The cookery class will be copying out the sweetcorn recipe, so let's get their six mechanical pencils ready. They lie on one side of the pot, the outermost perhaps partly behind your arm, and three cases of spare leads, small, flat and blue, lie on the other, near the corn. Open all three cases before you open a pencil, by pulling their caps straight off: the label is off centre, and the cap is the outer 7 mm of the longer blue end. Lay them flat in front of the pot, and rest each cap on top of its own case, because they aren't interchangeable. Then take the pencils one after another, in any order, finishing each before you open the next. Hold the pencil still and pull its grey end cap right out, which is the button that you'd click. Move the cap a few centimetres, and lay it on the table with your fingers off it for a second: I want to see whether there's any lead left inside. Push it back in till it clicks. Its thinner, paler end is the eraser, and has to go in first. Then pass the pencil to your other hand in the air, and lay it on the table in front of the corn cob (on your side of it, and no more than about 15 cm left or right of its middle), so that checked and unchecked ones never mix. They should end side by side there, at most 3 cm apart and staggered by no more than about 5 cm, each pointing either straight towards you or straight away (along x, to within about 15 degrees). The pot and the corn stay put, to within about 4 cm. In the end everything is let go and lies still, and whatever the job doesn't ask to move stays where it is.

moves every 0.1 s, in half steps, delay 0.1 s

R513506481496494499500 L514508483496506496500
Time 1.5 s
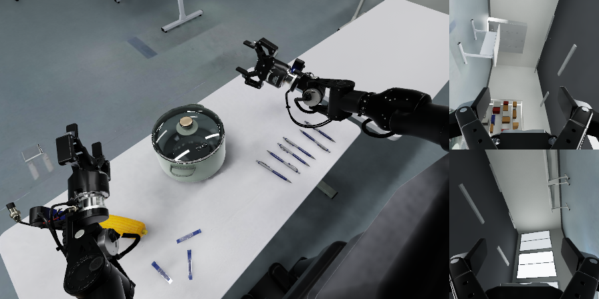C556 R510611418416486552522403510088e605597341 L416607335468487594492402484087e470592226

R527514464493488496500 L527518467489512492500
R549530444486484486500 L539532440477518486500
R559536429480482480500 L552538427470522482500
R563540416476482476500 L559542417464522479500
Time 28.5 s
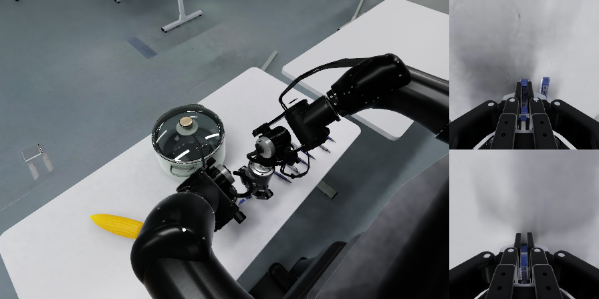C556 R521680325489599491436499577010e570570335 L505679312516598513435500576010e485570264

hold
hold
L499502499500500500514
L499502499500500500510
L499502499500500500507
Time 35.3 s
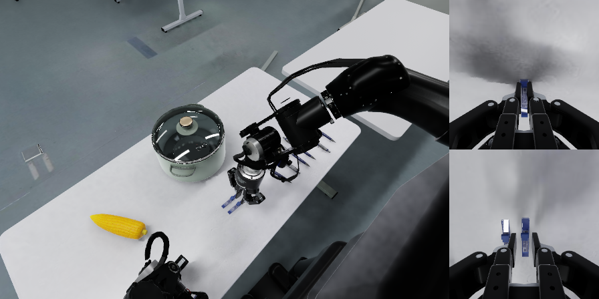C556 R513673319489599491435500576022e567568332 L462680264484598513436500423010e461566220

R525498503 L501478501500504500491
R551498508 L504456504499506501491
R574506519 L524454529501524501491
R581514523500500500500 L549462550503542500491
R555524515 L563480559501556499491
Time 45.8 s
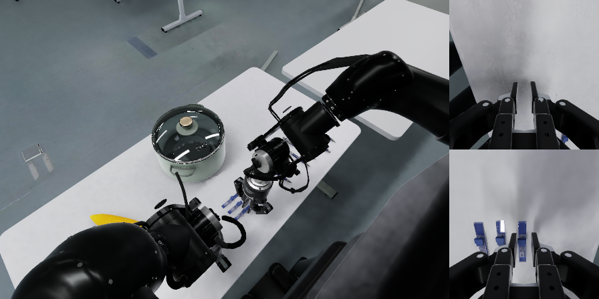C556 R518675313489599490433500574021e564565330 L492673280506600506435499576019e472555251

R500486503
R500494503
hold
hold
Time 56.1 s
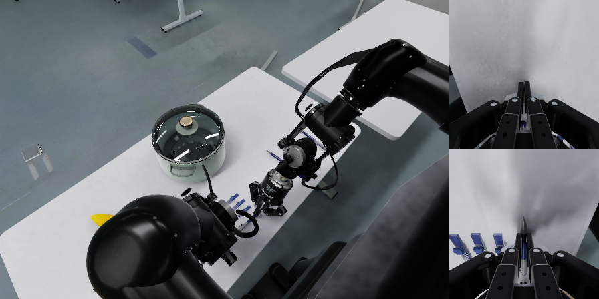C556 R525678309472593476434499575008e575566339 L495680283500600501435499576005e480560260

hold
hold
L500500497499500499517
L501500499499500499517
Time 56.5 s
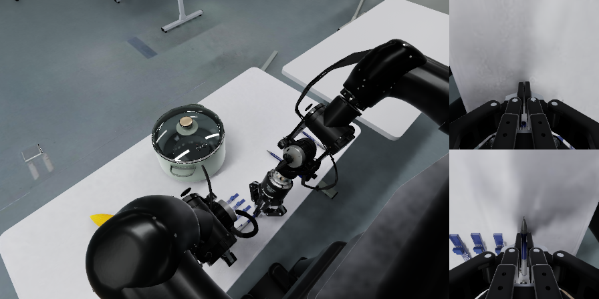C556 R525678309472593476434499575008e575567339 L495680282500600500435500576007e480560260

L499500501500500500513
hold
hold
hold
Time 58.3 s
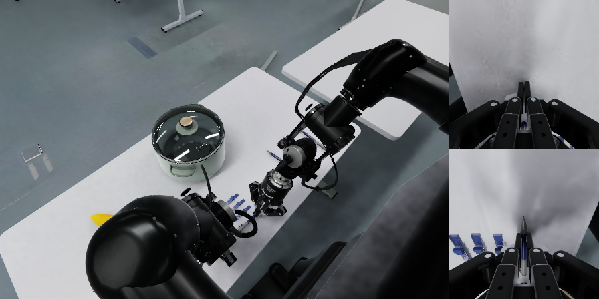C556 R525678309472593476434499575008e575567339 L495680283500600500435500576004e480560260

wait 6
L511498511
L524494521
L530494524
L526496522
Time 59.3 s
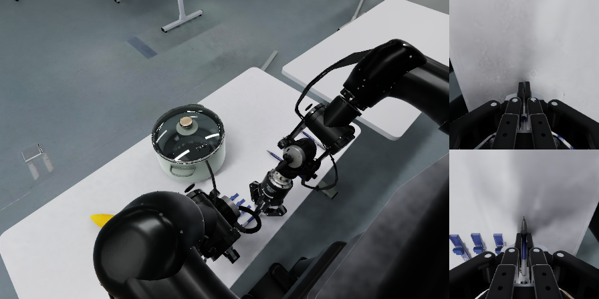C556 R525678309472593476434499575008e575567339 L498679285500600500435500576004e482560262

L517498517
L514500511
L507500504
L504500501
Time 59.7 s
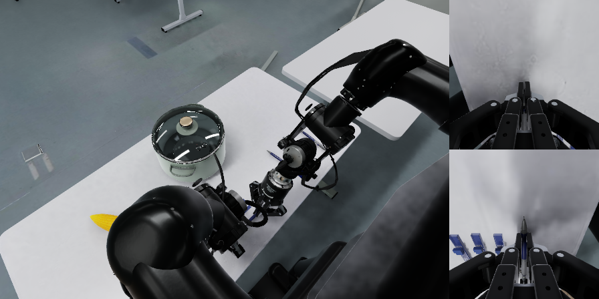C556 R525678309472593476434499575008e575567339 L500679287500600500435500576004e484560263

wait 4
L503498503
L507498504
L509500506
L507500507
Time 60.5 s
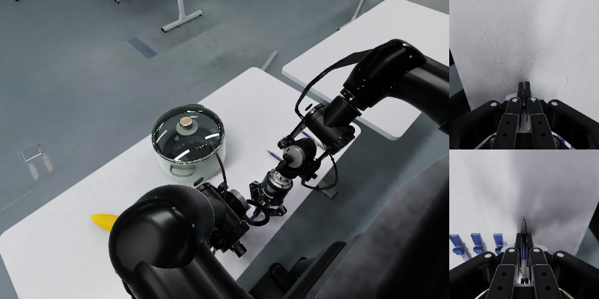C556 R525678309472593476434499575008e575566339 L501679288500600500435500576004e484561264

L507500507
L510500510
L513500513
L516498513
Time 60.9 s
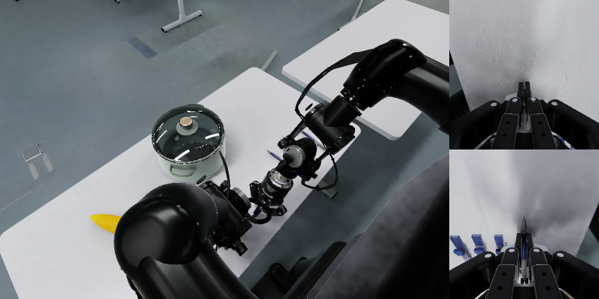C556 R525679309472593477434499575008e575566339 L502679289500600500435500576004e485561265

L511500508
L511500508
L513498510
L514498511
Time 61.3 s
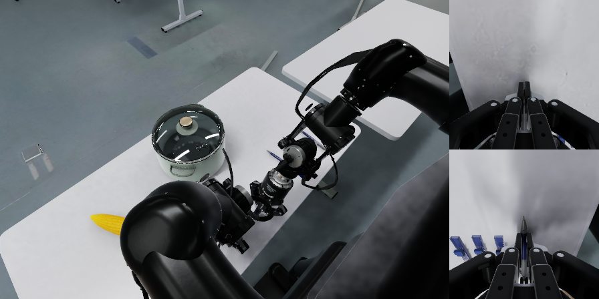C556 R526679310472593477434499575008e575566339 L502679290499600499435500576004e486561265

L513500510
R497500497 L513500510
R497500497 L513498510
L503498503
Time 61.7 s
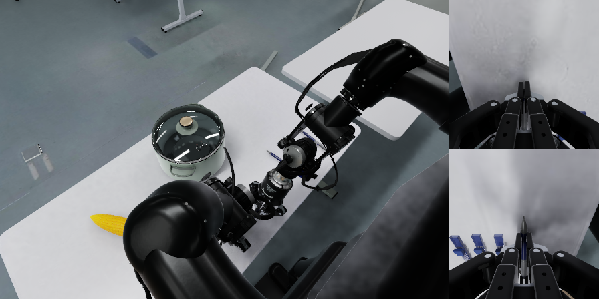C556 R525679309472593477434499575008e575567339 L504679291500600500435500576004e486562266

L503500503
L503500503
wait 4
L501500501500500500528
L501500501500500500528
L501500499500500500521
R499500504 L494500494499498501505
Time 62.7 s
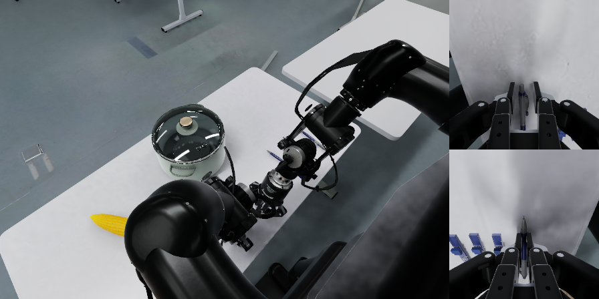C556 R525679309472593476434500575008e575567339 L505679292501600501435500576030e486562266

R499500504 L494500494
L494500497
L497500497
R500480500 L496480496504500496500
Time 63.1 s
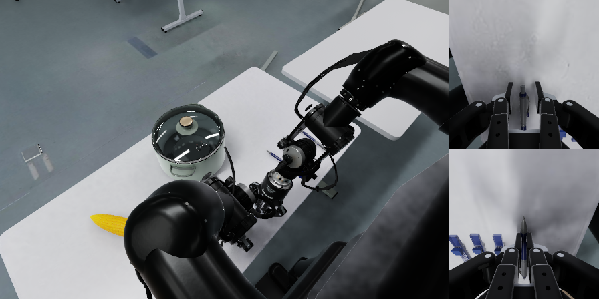C556 R525679309472593476434500575008e575566339 L505679291500600500435500576031e485560264

R500460500 L496460496510500490500
R486450494 L504444510518500481500
R476452487e506478503 L516438518524500473500
R476464482e503492503 L527456529524498473500
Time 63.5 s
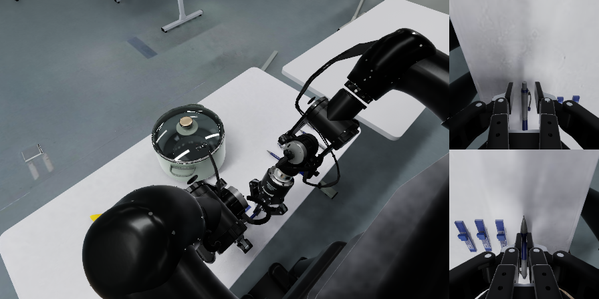C556 R523670307472593476434499575008e575562340 L507669292514598511436500577031e480555260

R483480486 L537478536521498476500
R493492493 L534498528514500483500
R496496496 L523510517507498490500
L510510510
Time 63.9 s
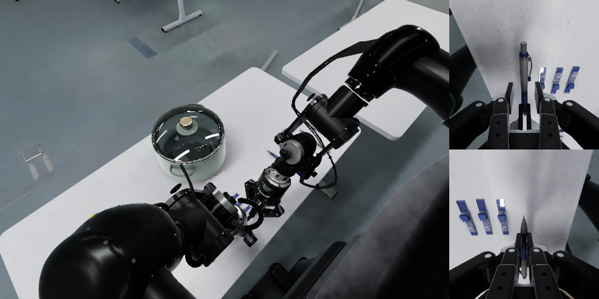C556 R521668305472593476434499575008e575561339 L512668298525594522435500576031e476555255

L507504504e496512496
L503500503501500501469
L501500501500500500469
L501500499500500500481
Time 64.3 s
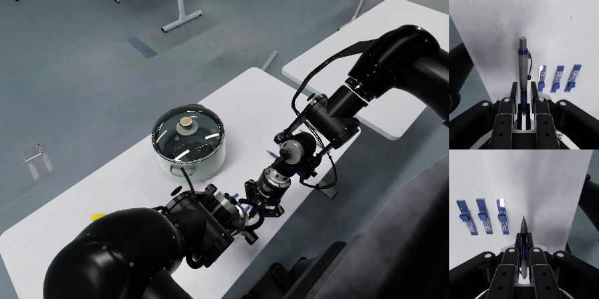C556 R521668305472593476434500575008e575561339 L513668298525594522435500576008e475557255

L501500501500500500493
L500500500500500500493
L500500500500500500493
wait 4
R500500500500500500517
R500500500500500500517
R500500500500500500513
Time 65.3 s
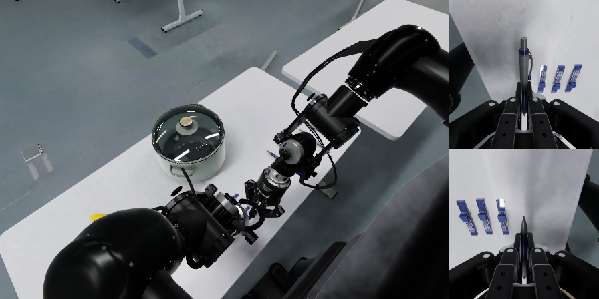C556 R521668305472593476434500575021e575561339 L513668298525594522435500576008e475557255

hold
hold
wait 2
R516488515 L480500483
R531472531 L460500469
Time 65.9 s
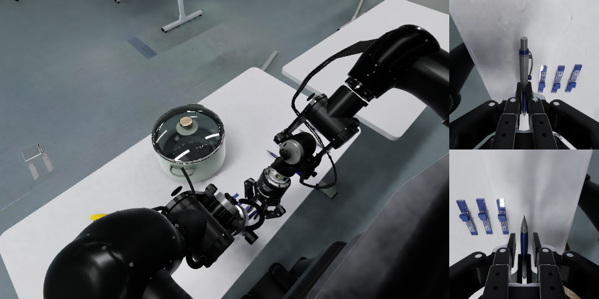C556 R521667305472593476434500575023e576560340 L513668298525594523435499576008e475557254

R540476565504480499500 L429502450500482500493
R542484586506458497500 L412502441500466500493
R533496597510446496507 L402504437497452500493
R528504592511436494507 L406502441499444499493
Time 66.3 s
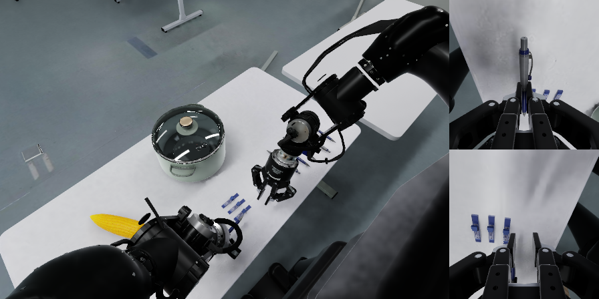C556 R530664319482594472416500554025e580555342 L496668287520594527421499561008e468555241

R525508580513430496500 L409502444500438500493e467506408
R522510575511428497500 L413504446500434500493e474508410
R526512570511428497500 L417502447500432497493
R525512569514428500500 L419502448499434499493
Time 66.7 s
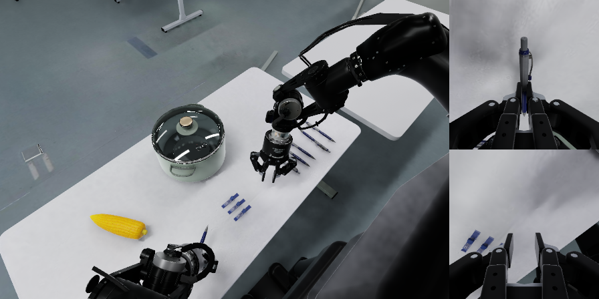C556 R536665336499597475400499503029e576556340 L478669276506594534402500519008e462555225

R522510566513426501500 L418502450500434500493
R522510569511428503500 L419502451500434500493
R529514573510432504500 L416502448500436500493
R530514575509432506500 L413502448501438501493
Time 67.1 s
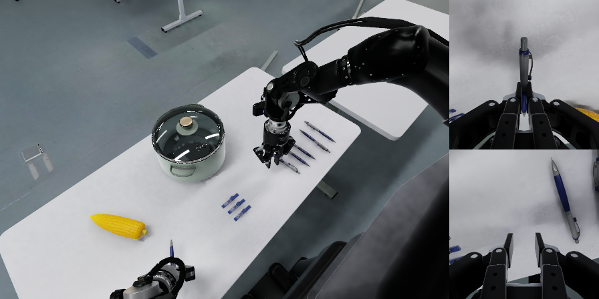C556 R541667351507599487413499450029e574560338 L462669267491594533404500472008e461556214

R532520570507448504500 L409508447499442501493
R530524566504462504500 L409514447499446501493
R522530541501480501500 L433532462501460501493e500530483
R513534515 L460550475500474500493e499544499
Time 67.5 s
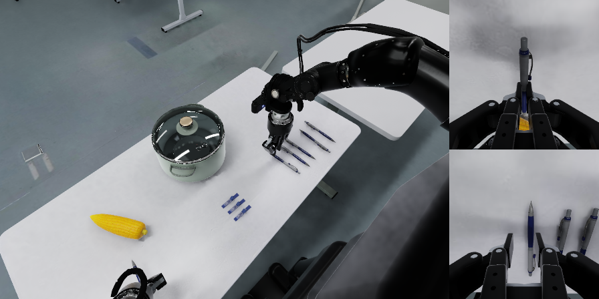C556 R546671364507600493432500426029e576565340 L445672258478594528421500439008e461558209

R506522500 L487546485499488499493
R506510497 L500534497
L503518503
L503506503
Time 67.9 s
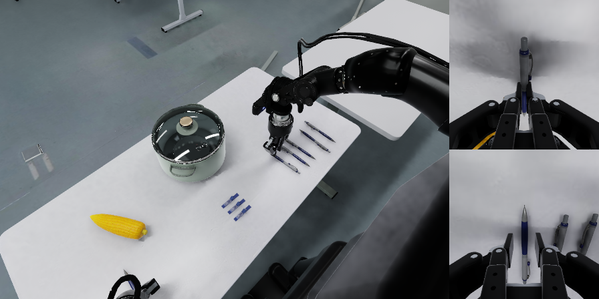C556 R546674364507599493432500426029e576568340 L443679255478594525424499435008e461563210

hold
hold
R503514500 L500500503500500500514
R500526500 L500500503500500500506
R501528496
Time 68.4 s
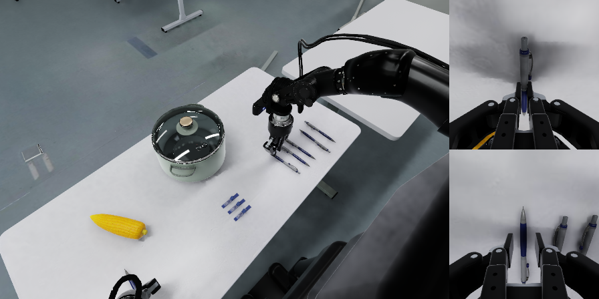C556 R546676365507600493432500427029e576570339 L443679256478594526424500435016e461564210

R501526496
R501518499 L500480500
R503510497 L500462500
R500504497499500499470 L497460500
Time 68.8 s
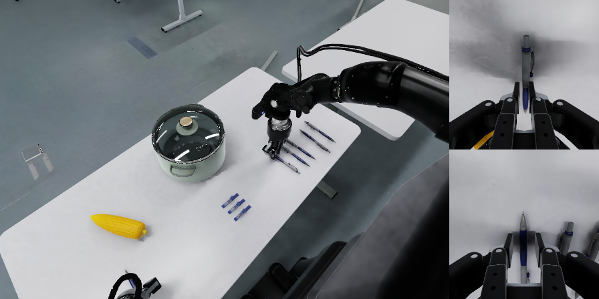C556 R547679364507599493432500427029e576575338 L444676256478594525424500435014e461562209

R500502500500500500470 L497468500
R499502499500500500483 L499482499
R501502499499500501492 L499492499
R501502499499500501492
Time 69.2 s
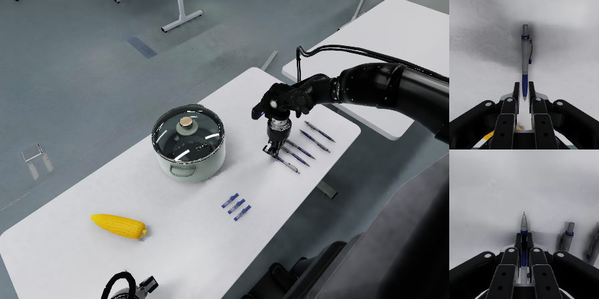C556 R546679364507599493432500426008e576575338 L443672256478594526424500435014e462559207

R501502499500502500492
hold
hold
hold
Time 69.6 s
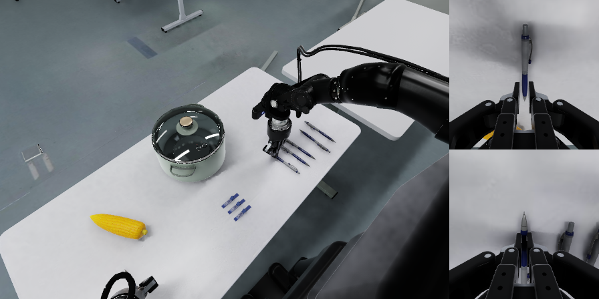C556 R546679364507599493432500427008e576574339 L443672256478594526424500435014e462558207

R500480497500502500492 L517492508500504500500
R499460493500504500492 L533486518499508499500
R484452470501524501492 L558488535496528496500
R471456449501542501492 L575494543491546494500
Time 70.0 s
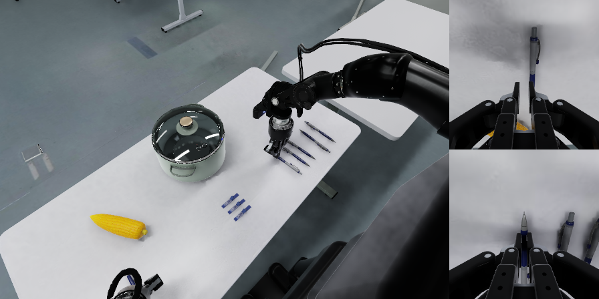C556 R547676362507599492428500431008e576569339 L448670258480595525420499439014e462558208

R470472431500552500492 L584500546490558493508
R468486432501558501492 L580500545489564494508
R472494428501562501492 L575500543487568496506
R472494428501562501492 L574500542486570497500
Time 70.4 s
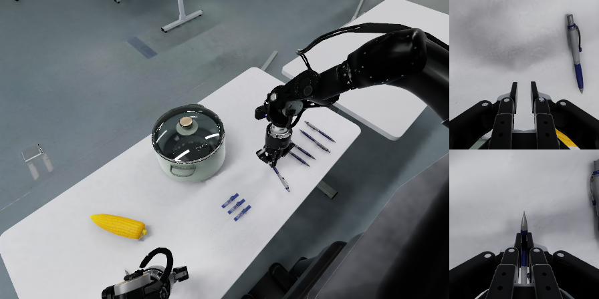C556 R540672346502600491404499472008e574560338 L466670267496597522401500484021e462556219

R474494430500562500492 L571500542483570500500
R471496432501564499492 L570500543484570502500
R471498432501564499492 L571500545486570503500
R472498428500562500492 L573502540486570506500
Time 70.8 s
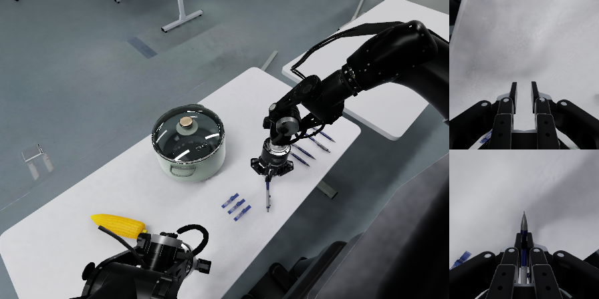C556 R535672334499600491401500515008e573557337 L478670274503599512404500527021e464556233

R471498430501562501492 L578502543487566507500
R471498427501560501492 L582504544489564509500e569486615
R472506425500554500492 L571520539490552507500e572498604
R474514424501550499492 L553534532493540507500
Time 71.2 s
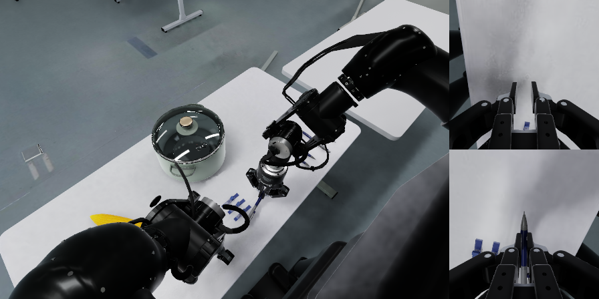C556 R528671317494600494422500562008e570561335 L494671284501600502428500570021e474556253

R481530442501534499492 L530540515497520503500
R491542460499520499492 L513538501499506501500
R494536486500510500492e480518478 L501524496e511512511
R496526493e480502478 L501510499e510500510
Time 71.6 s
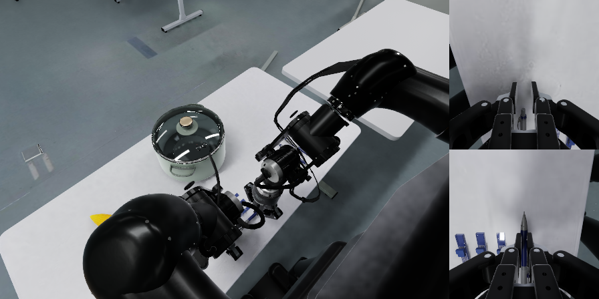C556 R527678308495600494435502576008e567568332 L498678286500600500434500576021e480559260

R490508504
R492502506
R494500506
R496498504
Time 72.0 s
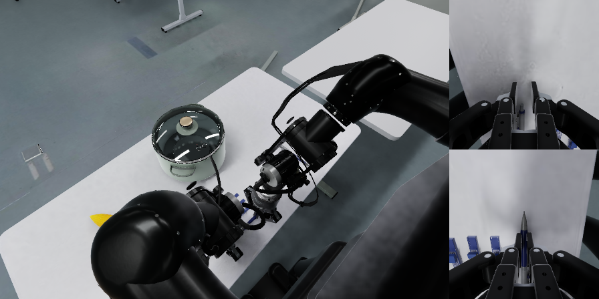C556 R526679308495600494435501576008e565568330 L498678286499600500435499576021e481559261

R496498504
R496498504
R496498504
R497500503
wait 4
L516506510
L530514521
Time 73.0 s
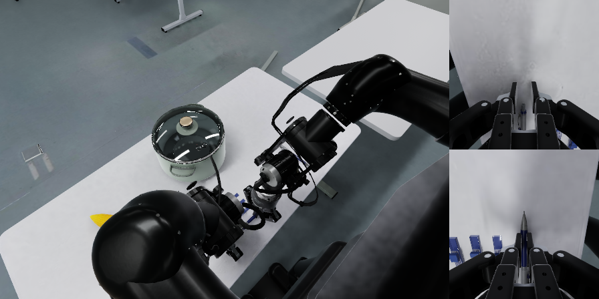C556 R525679309494600495434500576008e565568330 L498678286499600500435499576021e482560262

L534512522
L530506518
L516502510
L507502504
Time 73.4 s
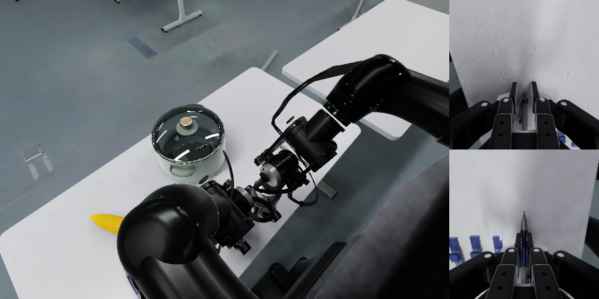C556 R525679309494600495434500576008e565568330 L504680290499600500435499576021e485562265

L501502501500500497479
L501500499500500497479
L499500499500500500489
hold
